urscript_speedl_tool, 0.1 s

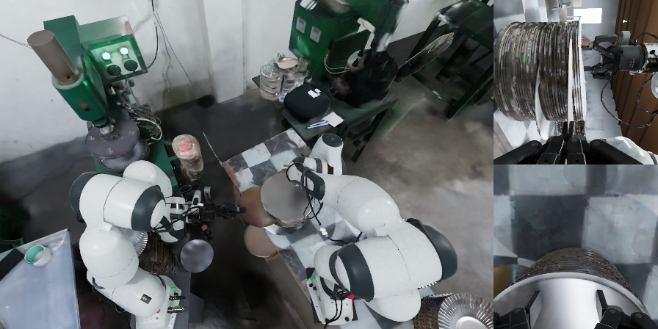R 252 1062 508, -7 100 -2, 48 2 -88, 65. L -20 1066 404, 100 5 5, 5 -100 2, 2. Camera 1211, 0 86 51, 100 0 0

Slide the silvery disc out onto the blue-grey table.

speedl(in_tool([0.000, 0.000, 0.000, 0.00, 0.00, 0.00]), a=5) # right
rq_move(71) # right
speedl(in_tool([-0.031, -0.012, -0.138, -0.02, -0.15, 0.02]), a=5) # left
rq_move(254) # left
